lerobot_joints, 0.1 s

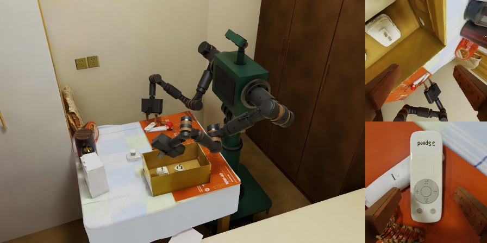R joints 130 -112 100 97 4 -121 143, 446 -288 40, 21 47 -85, 71 -68 -20, 54. L joints -127 -121 84 -108 -9 120 -72, 535 198 185, 28 -62 -73, 75 -33 57, 54. Camera 873 1473 1270, -28 -78 -56, -94 34 0
{"right_j1.pos": 129.7, "right_j2.pos": -112.5, "right_j3.pos": 100.5, "right_j4.pos": 97.2, "right_j5.pos": 4.1, "right_j6.pos": -120.8, "right_j7.pos": 142.6, "right_grip.pos": 75, "left_j1.pos": -126.7, "left_j2.pos": -120.8, "left_j3.pos": 84.5, "left_j4.pos": -107.7, "left_j5.pos": -8.7, "left_j6.pos": 120.3, "left_j7.pos": -72.2, "left_grip.pos": 75}

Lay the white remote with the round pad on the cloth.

{"right_j1.pos": 129.0, "right_j2.pos": -112.7, "right_j3.pos": 100.0, "right_j4.pos": 95.8, "right_j5.pos": 3.4, "right_j6.pos": -119.2, "right_j7.pos": 142.5, "right_grip.pos": 75, "left_j1.pos": -126.5, "left_j2.pos": -121.2, "left_j3.pos": 84.6, "left_j4.pos": -108.0, "left_j5.pos": -8.7, "left_j6.pos": 120.3, "left_j7.pos": -72.2, "left_grip.pos": 75}
